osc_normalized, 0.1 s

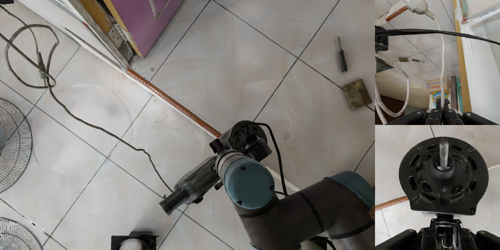R 372 8 405, 7 0 -100, -81 -58 -5, 28. L 626 376 777, 35 -76 -54, 91 42 -1, 4. Camera 412 106 1130, 8 1 -100, 1 -100 -1

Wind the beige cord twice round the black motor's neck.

[0.133, 0.051, -0.049, -0.006, -0.007, -0.052, 1.00, -0.113, -0.136, 0.105, 0.000, 0.001, -0.060, 1.00]
